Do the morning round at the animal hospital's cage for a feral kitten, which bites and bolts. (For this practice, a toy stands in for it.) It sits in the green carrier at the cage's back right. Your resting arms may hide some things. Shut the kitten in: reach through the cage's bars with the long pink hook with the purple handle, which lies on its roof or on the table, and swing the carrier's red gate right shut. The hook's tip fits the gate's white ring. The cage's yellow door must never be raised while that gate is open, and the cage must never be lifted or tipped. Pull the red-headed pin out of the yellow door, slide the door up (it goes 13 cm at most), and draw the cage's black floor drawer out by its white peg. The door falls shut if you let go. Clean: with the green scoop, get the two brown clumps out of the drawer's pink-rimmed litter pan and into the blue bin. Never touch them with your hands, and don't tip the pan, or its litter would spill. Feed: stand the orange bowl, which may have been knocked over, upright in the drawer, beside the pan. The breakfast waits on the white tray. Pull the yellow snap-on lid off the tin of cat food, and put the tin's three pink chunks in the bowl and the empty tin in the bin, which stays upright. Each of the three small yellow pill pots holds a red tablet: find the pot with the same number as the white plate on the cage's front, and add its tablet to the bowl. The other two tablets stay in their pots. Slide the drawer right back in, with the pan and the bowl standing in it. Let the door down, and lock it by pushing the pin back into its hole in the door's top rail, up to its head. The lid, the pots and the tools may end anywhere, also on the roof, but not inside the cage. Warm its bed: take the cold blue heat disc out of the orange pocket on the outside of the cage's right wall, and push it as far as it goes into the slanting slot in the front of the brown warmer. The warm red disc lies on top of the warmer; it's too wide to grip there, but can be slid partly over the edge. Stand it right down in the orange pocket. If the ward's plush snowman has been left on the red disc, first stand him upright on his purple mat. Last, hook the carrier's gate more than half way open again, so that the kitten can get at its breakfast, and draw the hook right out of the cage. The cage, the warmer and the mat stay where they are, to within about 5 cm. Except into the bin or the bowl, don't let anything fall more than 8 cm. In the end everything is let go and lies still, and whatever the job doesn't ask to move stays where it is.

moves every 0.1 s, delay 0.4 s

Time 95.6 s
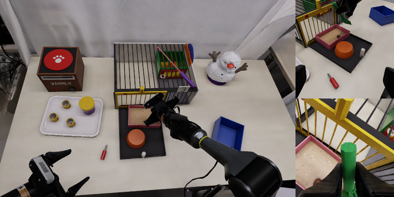C560 R524685342478570568576468557016 L461664275568544558565499424099

R474499503503503496490
R479498502504503497490
R481497501504503498490
R482497502504504498490
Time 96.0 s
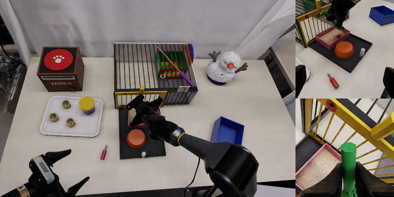C560 R512688342483571568572462558016 L461664275568544558565499424099

R483495501504502498490
R486494502504502498490
R489494502504502498490
R490494502504503499490
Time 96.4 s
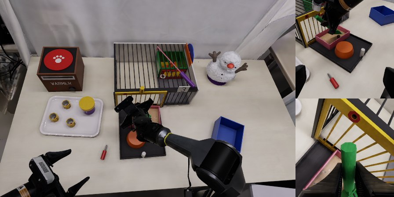C560 R502691341487571569572459556016 L461664275568544558565499424099

R491494501503503499490
R491493502503502499490
R491493502503502499490
R494492502503502499490
